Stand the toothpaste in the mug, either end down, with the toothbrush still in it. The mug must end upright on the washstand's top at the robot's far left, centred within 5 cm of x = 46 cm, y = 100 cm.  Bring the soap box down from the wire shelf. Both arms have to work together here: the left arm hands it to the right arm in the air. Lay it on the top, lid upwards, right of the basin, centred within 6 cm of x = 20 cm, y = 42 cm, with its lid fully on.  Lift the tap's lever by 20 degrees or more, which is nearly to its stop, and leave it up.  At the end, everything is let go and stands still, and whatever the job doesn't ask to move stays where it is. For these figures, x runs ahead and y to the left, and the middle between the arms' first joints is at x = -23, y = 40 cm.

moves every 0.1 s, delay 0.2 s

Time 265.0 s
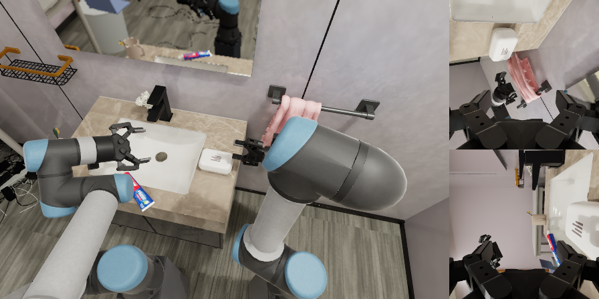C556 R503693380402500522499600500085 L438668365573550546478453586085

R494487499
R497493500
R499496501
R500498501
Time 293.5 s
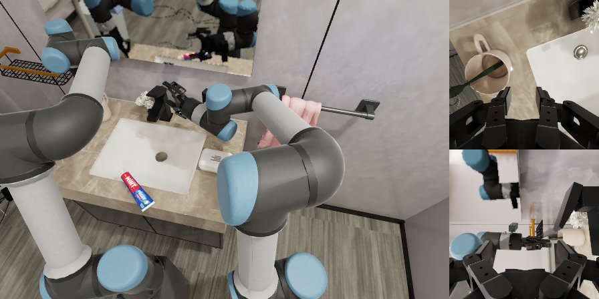C556 R442668424420500561500600500085 L364696442506600492581491442034

L523519454495538487500
L524519451495540485500
L525519448496541484500
L526519446497541482500
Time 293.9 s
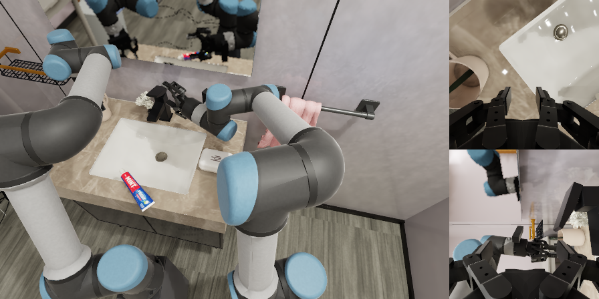C556 R442668424420500561500600500085 L370702430513598483555479419034

L527518444498542481500
L527518443499541480500
L527517442499541479500
L527516442500540478500
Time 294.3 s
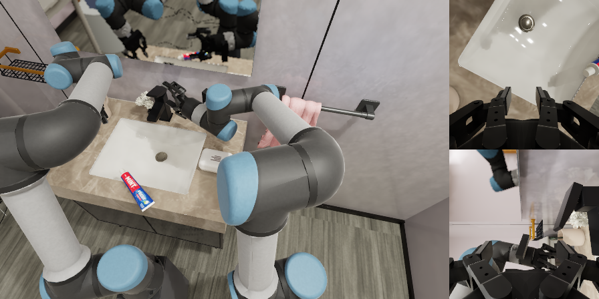C556 R442668424420500561500600500085 L376707417521594475520470407034

L526515442501539477500
L526514442502538477500
L526513443503536476500
L525511444503535477500
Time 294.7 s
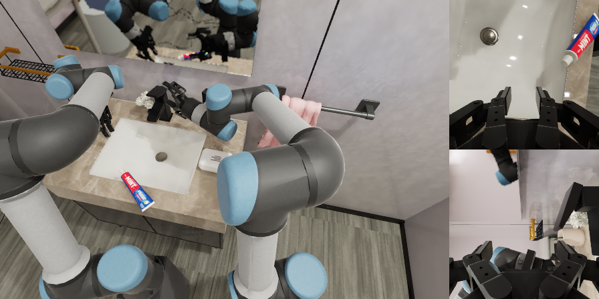C556 R442668424420500561500600500085 L383712403528590466482470406034

L524510446504533477500
L523509448504530477500
L522508451504528478500
L520507455505525479500
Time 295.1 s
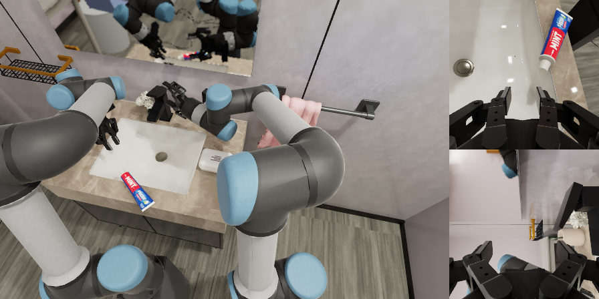C556 R442668424420500561500600500085 L388715392534585460455477414034

L518505459505523481500
L516504463505520483500
L514503468504517485500
L512502473504514487500
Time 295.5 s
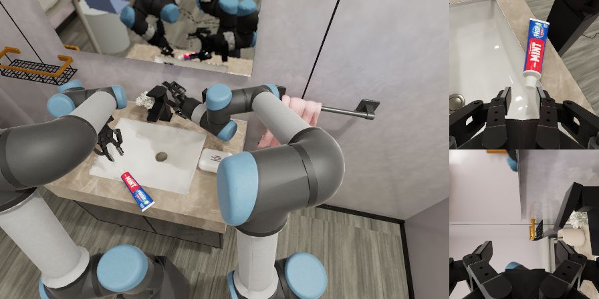C556 R442668424420500561500600500085 L393717381539580454435489425034

L509501478503511490500
L506500484502508492500
L504499490501505495500
L502498494501502497500
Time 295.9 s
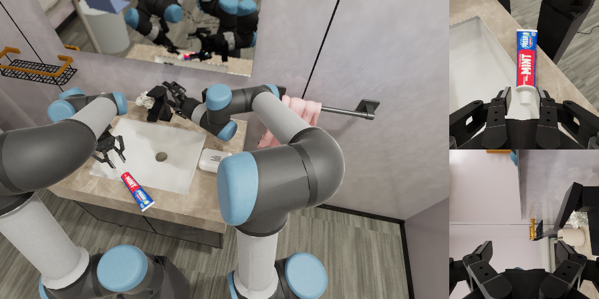C556 R442668424420500561500600500085 L396718374542577451426498433034

L501498497
L500497498
L499497499
L499497500
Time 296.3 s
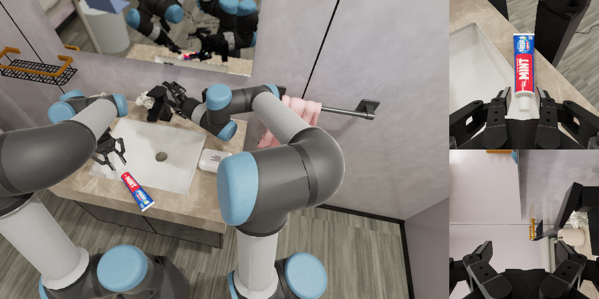C556 R442668424420500561500600500085 L396718373543576451425500434034

L499498500
hold
hold
hold
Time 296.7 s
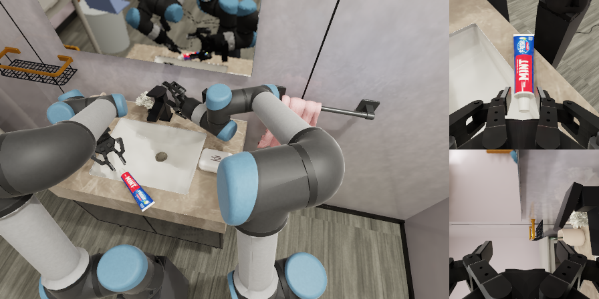C556 R442668424420500561500600500085 L396718373543576452425500434034

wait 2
L503505498500500500536
L505510495500500500536
L507515492500500500536
L509518490500500500536
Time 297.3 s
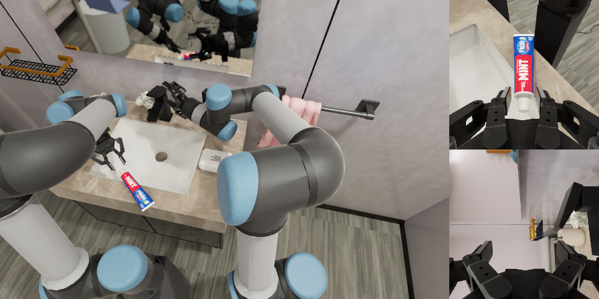C556 R442668424420500561500600500085 L396718373543576452425500434034

L510519489500500500525
L511520489500499500509
L510516491
L510516491
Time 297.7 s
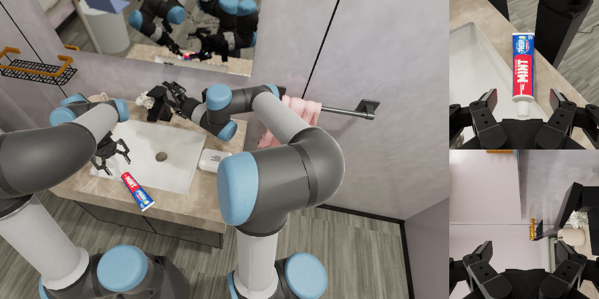C556 R442668424420500561500600500085 L398723370543576452425500434070

L510516491
L511517490
L512518490
L512519489
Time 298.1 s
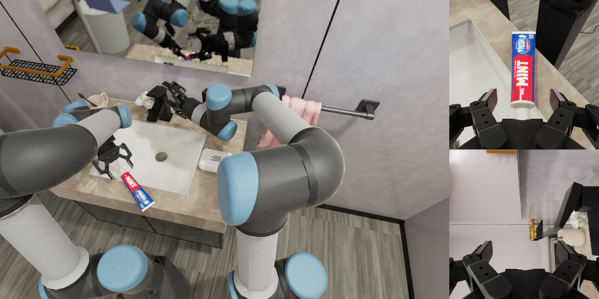C556 R442668424420500561500600500085 L400726368544576452426500433070

L512519489
L510515491
L508511493500501500460
L505507496500501500460
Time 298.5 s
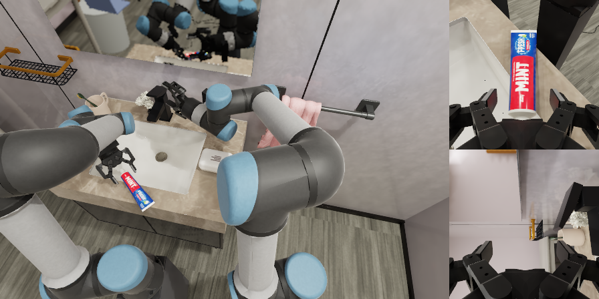C556 R442668424420500561500600500085 L402730365544576452426501433070

L504504498500501500460
L503503499
L502502500500500500460
L502501500500500500460
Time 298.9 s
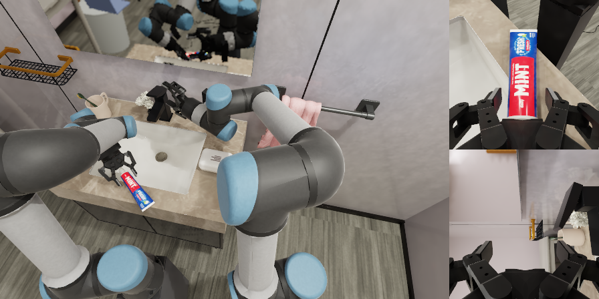C556 R442668424420500561500600500085 L403732364543576452425501433041

L501501500500500500461
L501501500500500500461
L500501500500500500461
hold
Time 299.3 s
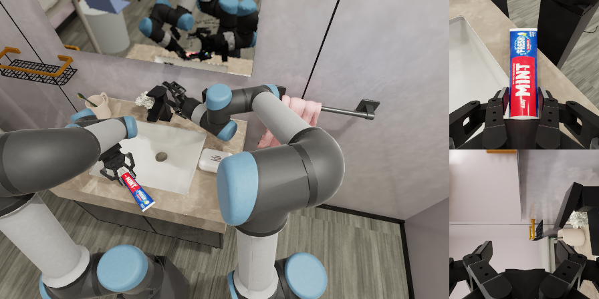C556 R442668424420500561500600500085 L403732364543576452425501433039

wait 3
L500486500
L500471500
L500450500
L500434501
L500422501
L500414501
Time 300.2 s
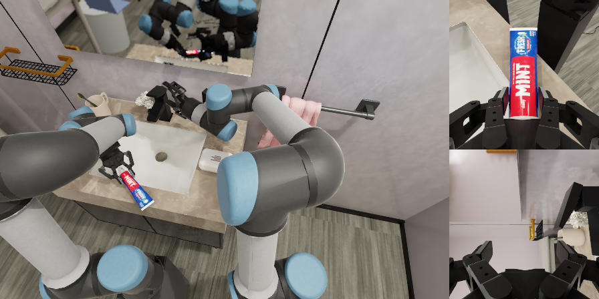C556 R442668424420500561500600500085 L403722364543576452425500433039

L500409501
L500429501
L500428501
L500426500
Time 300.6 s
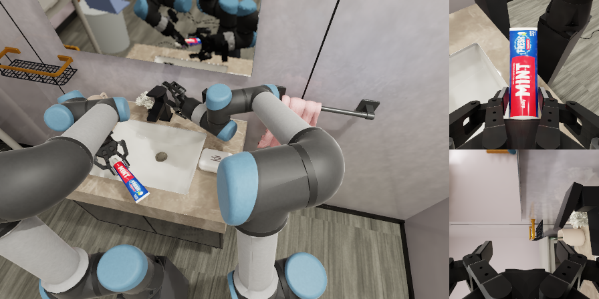C556 R442668424420500561500600500085 L403705364543576452425500433039

L500419501
L500434501
L500452500
L500471500
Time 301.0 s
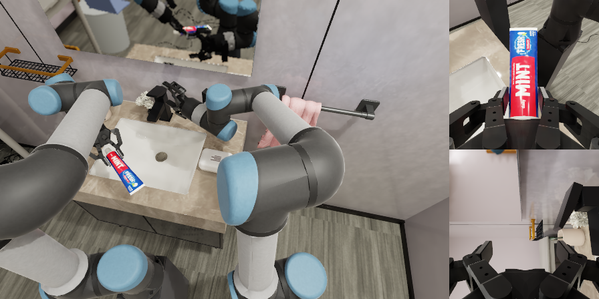C556 R442668424420500561500600500085 L403686364543576452425500433039

L500484500
L500492501
L500495501
L500497501
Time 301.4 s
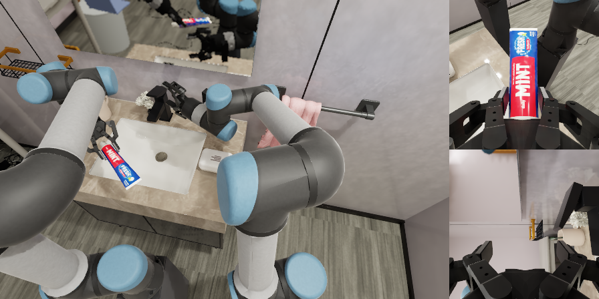C556 R442668424420500561500600500085 L403681364543576452425500433039

hold
hold
hold
hold
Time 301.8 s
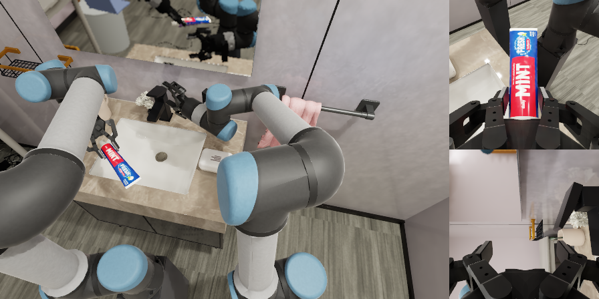C556 R442668424420500561500600500085 L403680364543576452425501433039

hold
L498502504501501500490
L495504514505502500490
L489507529512504499490
L482510549520507499490
L473512569528510499490
L464512587536513499490
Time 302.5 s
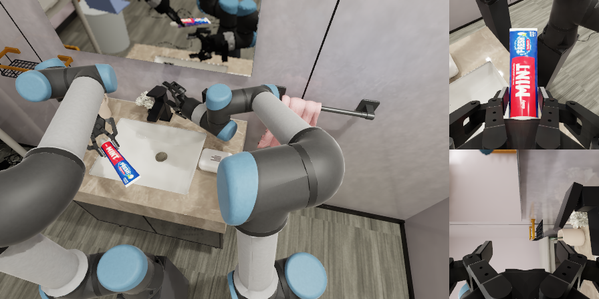C556 R442668424420500561500600500085 L402681369543579456424505435039

L456510603542516501490
L447506615547519503490
L440500623551521506490
L451498596540516506490
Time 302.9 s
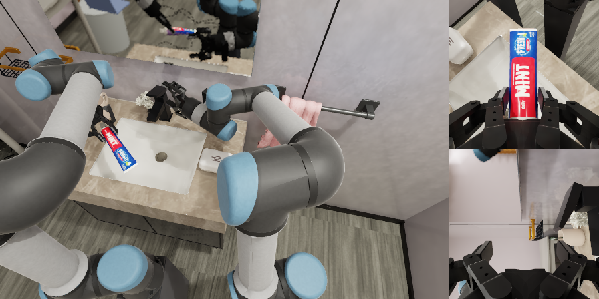C556 R442668424420500561500600500085 L393684394539590481416527452039

L447492598541517509490
L442485598542518512490
L435478603546520515490
L430471604548522519490
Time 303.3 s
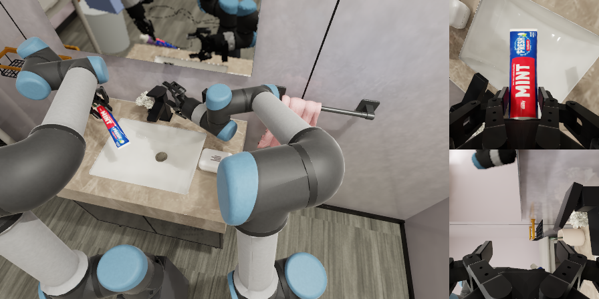C556 R442668424420500561500600500085 L383682416534594506410535473039

L429466599547521522490
L431463589544520523490
L436463576539517523490
L444466562533514522490
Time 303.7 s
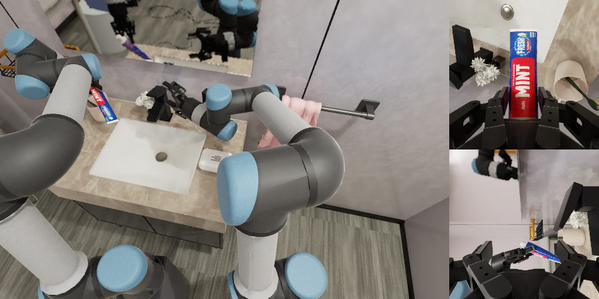C556 R442668424420500561500600500085 L366674444524588542403523506039

L453471547527511519490
L465479533519508514490
L476487520512505510490
L485494511507503506490
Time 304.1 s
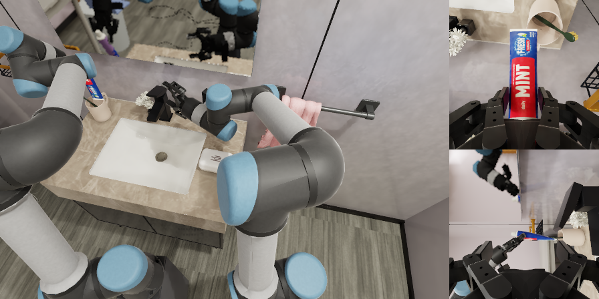C556 R442668424420500561500600500085 L356667456517579559402507519039

L491499506504501503490
L494501503
L495503501
L496503500
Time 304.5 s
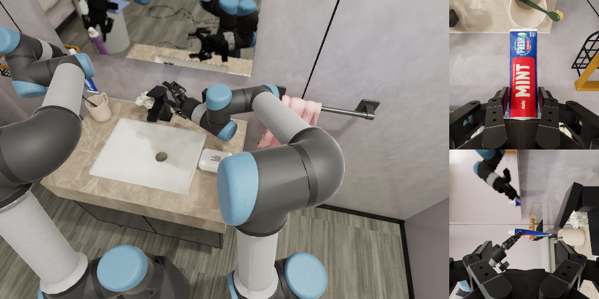C556 R442668424420500561500600500085 L353664459515576564402501522039

L496504499
L497504499
L499503499
L500502499
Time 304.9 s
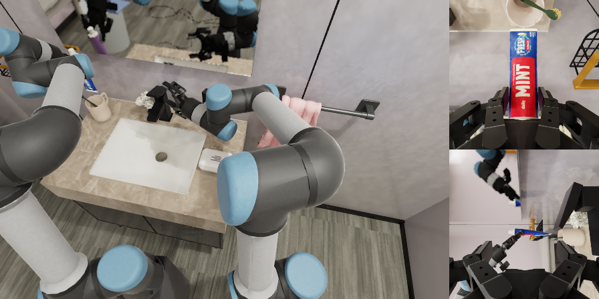C556 R442668424420500561500600500085 L352665459514575564402500521039

hold
hold
hold
hold
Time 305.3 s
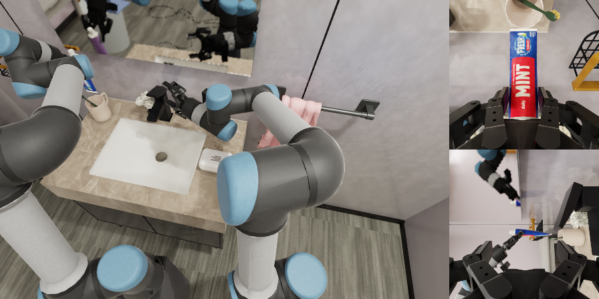C556 R442668424420500561500600500085 L352665459514576564402501521039

hold
L501505501
L500511501499499500490
L500517502499498501490
L500521503499497501490
L501523503500497501490
L501525503500496501490
L501525503500496501490
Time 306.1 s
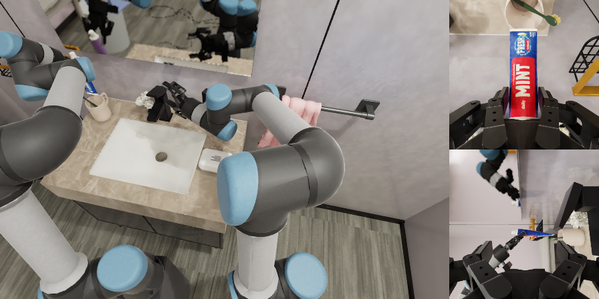C556 R442668424420500561500600500085 L352669459513576563402500519039

L501521503500497501490
L501521503
L501521503
L501523502
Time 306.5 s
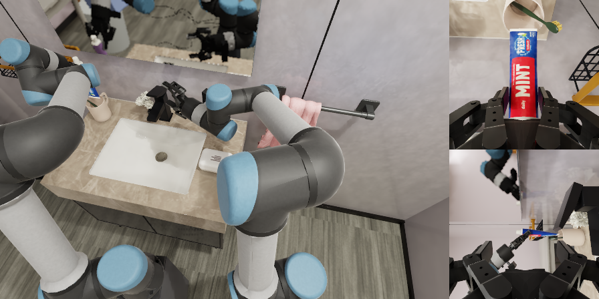C556 R442668424420500561500600500085 L352675459510576564401500516039

L501524502
L502525502
L502525502
L502525502
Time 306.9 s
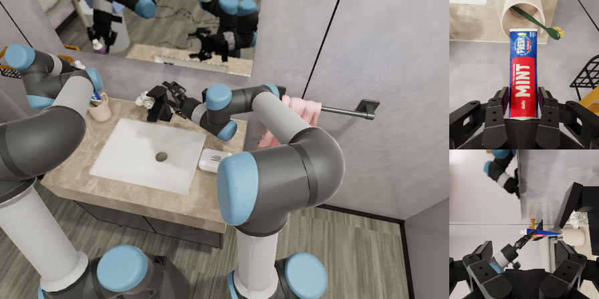C556 R442668424420500561500600500085 L352680459510576564401499516039

L502521501
L501521501
L501521501
L501523501
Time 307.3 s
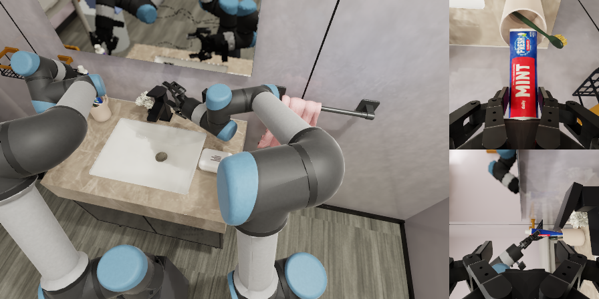C556 R442668424420500561500600500085 L352686459510576564401499516039

L501524502
L501525502
L501525502
L501526501
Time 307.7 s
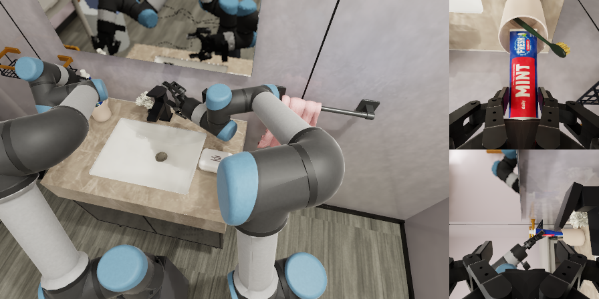C556 R442668424420500561500600500085 L352692459510576564401499516039

L501521501
L501519501
L501517501
L501513501500500500523
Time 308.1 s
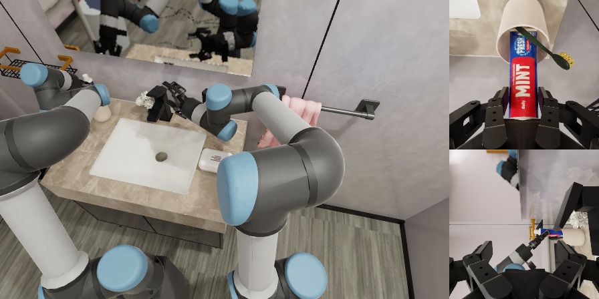C556 R442668424420500561500600500085 L352696459510576564401499516039

L501509501500500500523
L501506501500500500523
L501503501500500500523
L501502502500500500522
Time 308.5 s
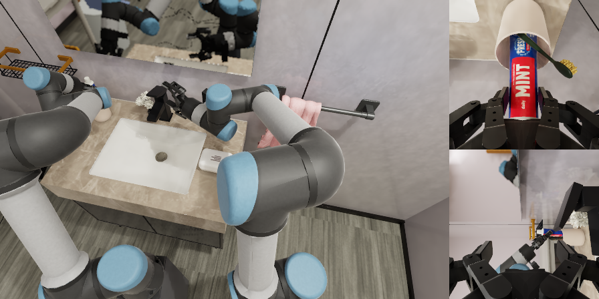C556 R442668424420500561500600500085 L352699459510577564401499516041

L501501501500500500506
hold
hold
hold
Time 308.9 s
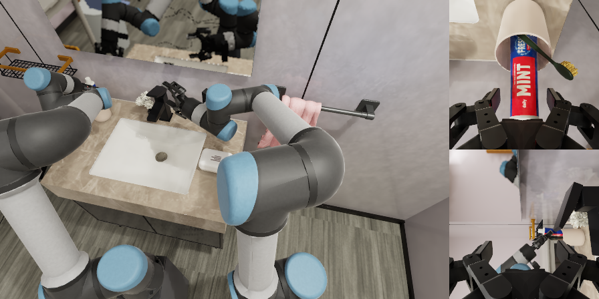C556 R442668424420500561500600500085 L352700459510577564401499516062

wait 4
L498485487
L497469474
L495455462
L493444453
L493438449
L492436446
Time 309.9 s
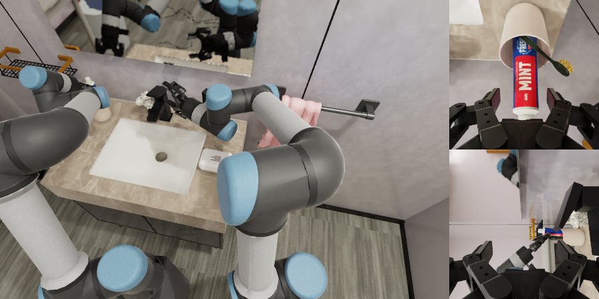C556 R442668424420500561500600500085 L351691452510577563401500516062

L494450458
L495465470
L497478482
L498488490
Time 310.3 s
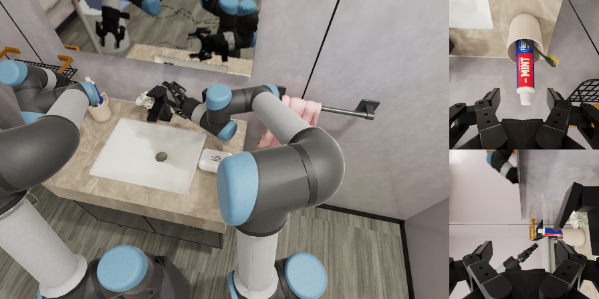C556 R442668424420500561500600500085 L350679442510577563401500516062

L498494494
L499498498
hold
L500503503
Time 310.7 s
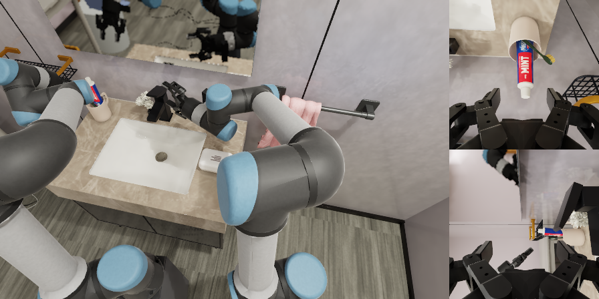C556 R442668424420500561500600500085 L349676440510577564401499516062

L500503503
L500503503
L500503503
L500503503
L500502502
L501500502
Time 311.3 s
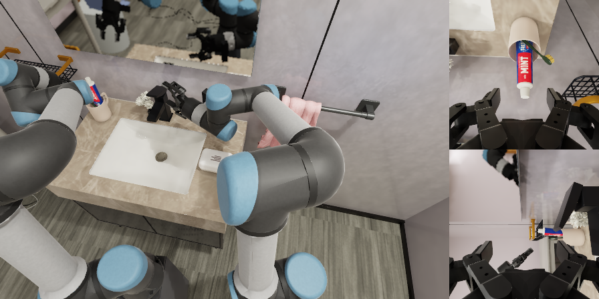C556 R442668424420500561500600500085 L349677440510577564401499516062

hold
hold
hold
hold
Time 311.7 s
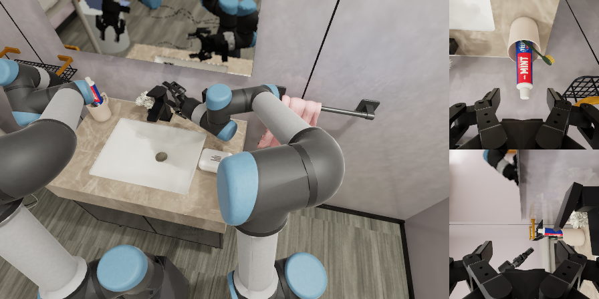C556 R442668424420500561500600500085 L349677440510577564401499516062

hold
hold
hold
hold
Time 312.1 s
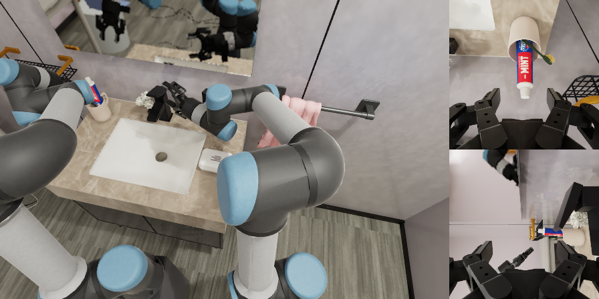C556 R442668424420500561500600500085 L349677441510576564401499516062

done
